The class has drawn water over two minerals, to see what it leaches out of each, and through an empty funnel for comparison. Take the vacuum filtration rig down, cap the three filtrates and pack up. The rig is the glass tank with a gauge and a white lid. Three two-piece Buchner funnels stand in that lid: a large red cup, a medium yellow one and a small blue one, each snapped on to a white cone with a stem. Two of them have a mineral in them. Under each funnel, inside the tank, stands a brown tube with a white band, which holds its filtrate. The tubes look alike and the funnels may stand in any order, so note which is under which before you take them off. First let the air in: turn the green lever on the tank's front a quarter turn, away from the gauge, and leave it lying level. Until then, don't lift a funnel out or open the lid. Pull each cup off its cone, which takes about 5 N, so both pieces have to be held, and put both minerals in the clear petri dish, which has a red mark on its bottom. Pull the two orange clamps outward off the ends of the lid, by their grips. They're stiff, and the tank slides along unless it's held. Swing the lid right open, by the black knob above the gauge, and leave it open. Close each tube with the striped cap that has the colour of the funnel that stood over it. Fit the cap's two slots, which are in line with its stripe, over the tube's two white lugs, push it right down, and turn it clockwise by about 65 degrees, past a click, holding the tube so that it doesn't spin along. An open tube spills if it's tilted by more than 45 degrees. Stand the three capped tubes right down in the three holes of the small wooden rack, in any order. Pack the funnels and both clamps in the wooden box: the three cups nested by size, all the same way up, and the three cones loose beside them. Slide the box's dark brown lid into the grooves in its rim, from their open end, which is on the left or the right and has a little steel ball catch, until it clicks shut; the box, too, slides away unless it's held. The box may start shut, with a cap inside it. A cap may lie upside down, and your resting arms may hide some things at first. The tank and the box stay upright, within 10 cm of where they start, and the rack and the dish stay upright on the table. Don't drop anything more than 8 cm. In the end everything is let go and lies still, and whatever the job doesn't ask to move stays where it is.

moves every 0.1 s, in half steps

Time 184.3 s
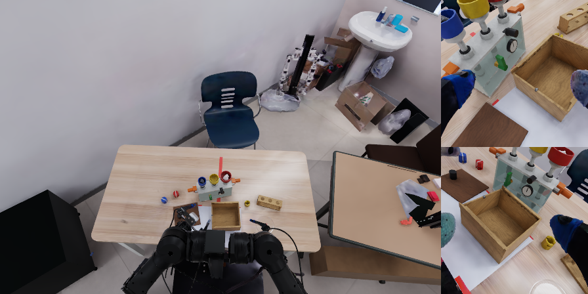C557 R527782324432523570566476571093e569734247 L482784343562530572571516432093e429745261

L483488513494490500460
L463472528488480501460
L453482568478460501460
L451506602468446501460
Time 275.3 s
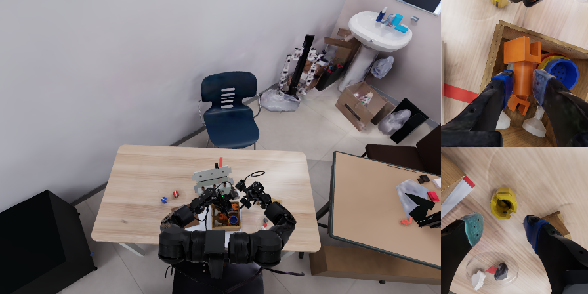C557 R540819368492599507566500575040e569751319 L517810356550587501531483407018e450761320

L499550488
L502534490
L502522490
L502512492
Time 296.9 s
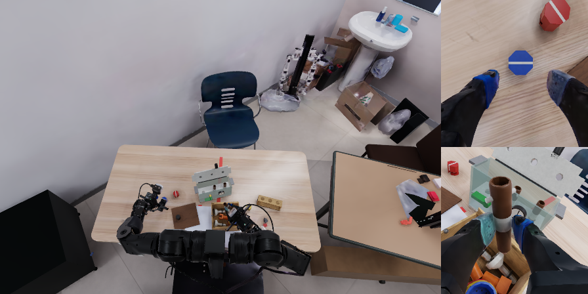C557 R509790353437524574568471567016e580753284 L423817370523583550591500459047e415741300

R500498498496484498490 L502518508
R502498496492472494490 L507536512
R502496496490464494490 L509546516
R504494498492464494490 L509544512
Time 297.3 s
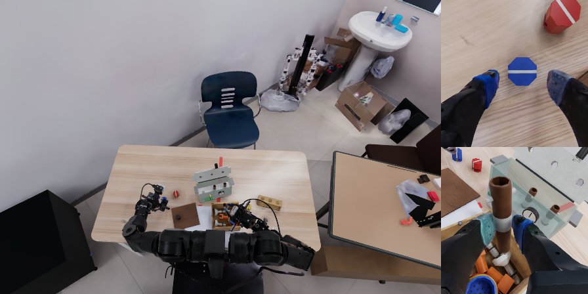C557 R508789352426530560554475580016e583749288 L424822372523583550591500458047e419745304

R504494498492466494490 L507534512
R504498500494478496490 L500518506
R504498504498488498490 L502506502
R502504498 L500500500502498500460
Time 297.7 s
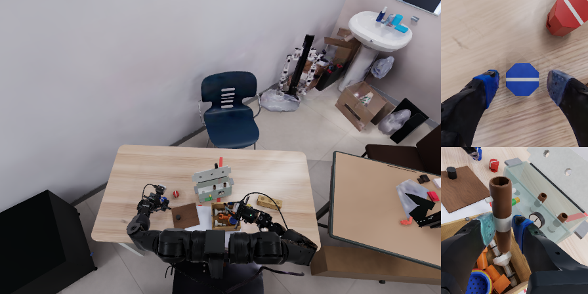C557 R509788352417534545539477589016e585747292 L424826373523583550591500459047e422748306

R502504500 L500500500502498500460
R502504498 L500502500500500500466
L498502498500500500472
L498502498500498500472
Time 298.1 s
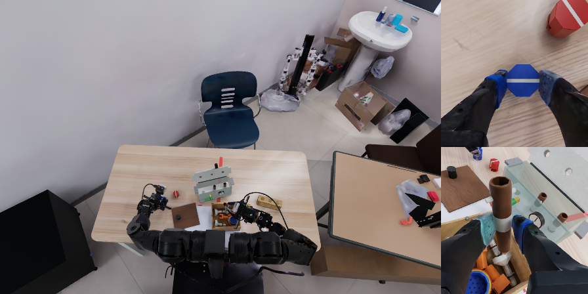C557 R509788352417534545539477589016e585747293 L424826373523583551591500459029e422748306

L500500498500500500472
L500498498
L500498498
L498470498
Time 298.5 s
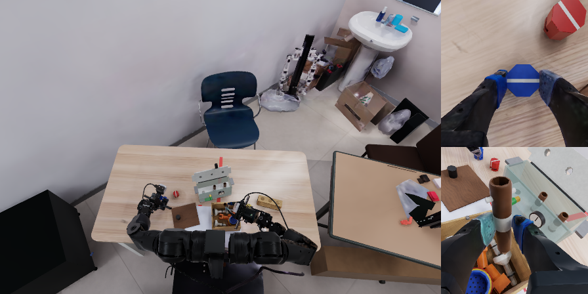C557 R509789352417534544539477589016e585747293 L425825373524583551591500458029e421747306

L496442498
L524420491504510498490
L553414482506520496490
L585418468506530496490
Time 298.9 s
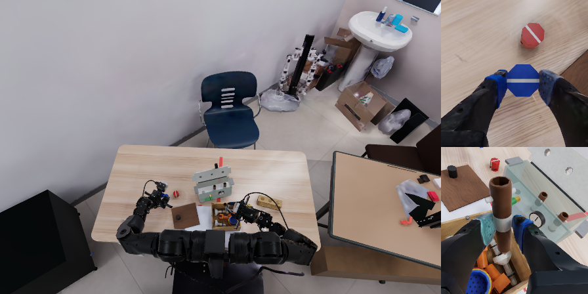C557 R509789352417534544539477589016e585747293 L432811372529581551587499451029e414739300

L597420466508534496490
L604424463508538494490
L604426463508538494490
L605428465508536494490
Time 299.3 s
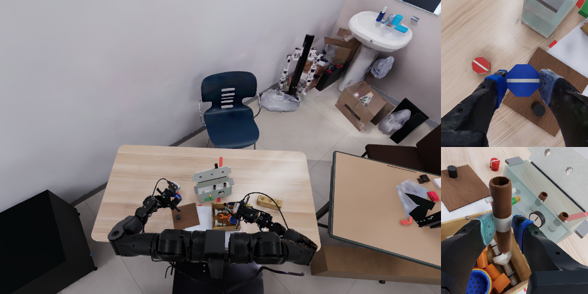C557 R509789352417534544539477589016e585747293 L452796365545576546572499431029e411731297

L607430465508538492490
L611432465510540492490
L613430467512540491490
L617434467512540491490
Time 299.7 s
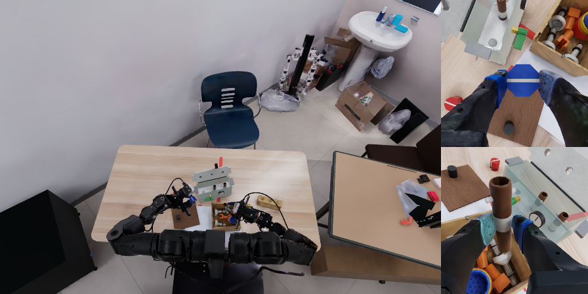C557 R509789352417534544539477589016e585747293 L473784358560572536553499415029e411731298

L619436467514540491490
L621440467514542489490
L623442464514544489490
L611452469512538491490
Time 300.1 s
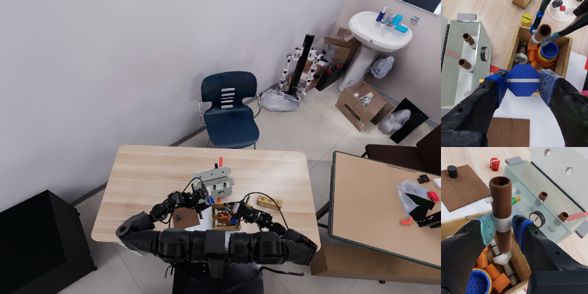C557 R509789352417534544539477589016e585747293 L495773352572565523528503404029e416739305

L599460474512534491490
L561484487508520494490
L532504497504510498490
L510518504
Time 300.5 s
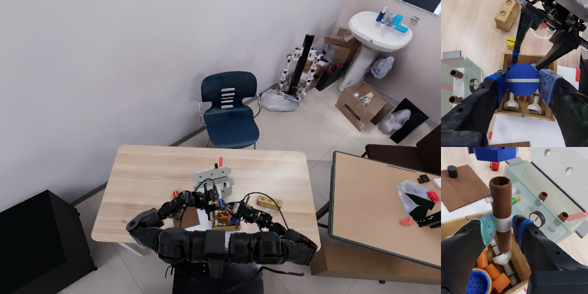C557 R509789352417534544539477589016e585747293 L506771349576562517516507402029e421745311

L506516504
L504510502
L502504500
L502500498
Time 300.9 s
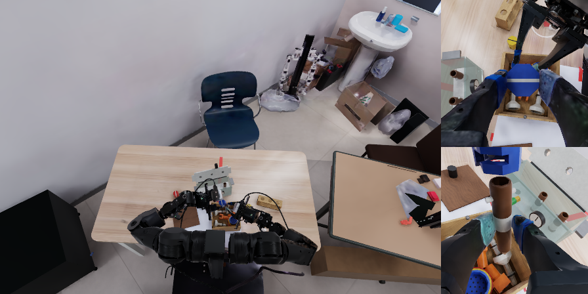C557 R509789352417534544539477589016e585747293 L506773350576563517516508402029e422746311

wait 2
L502502498
L504504498
L506506498
L506506500500502502490
L506506500
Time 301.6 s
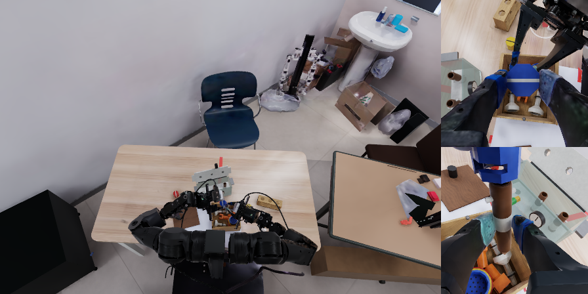C557 R509789352417534544539477589016e585747293 L507773349576562516515507401029e423747311

L504506502
L502512504
L504516504
L506520502
